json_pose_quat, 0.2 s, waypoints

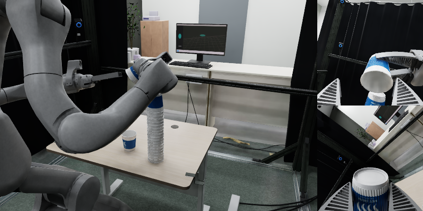R 484 -211 436, 79 59 -17, 23 -55 -80, 66. L 456 -102 407, 46 -87 15, -87 -42 25, 97. Camera -447 -720 682, 84 39 -36, 42 -91 -1
{"right": {"position": [0.484, -0.211, 0.436], "rotation": [0.459, -0.757, 0.121, -0.449], "gripper": 0.066}, "left": {"position": [0.456, -0.102, 0.407], "rotation": [0.470, 0.595, -0.264, 0.596], "gripper": 0.097}}

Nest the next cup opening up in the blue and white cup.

{"right": {"position": [0.484, -0.210, 0.437], "rotation": [0.475, -0.752, 0.150, -0.433], "gripper": 0.065}, "left": {"position": [0.454, -0.104, 0.424], "rotation": [0.488, 0.570, -0.252, 0.611], "gripper": 0.098}}
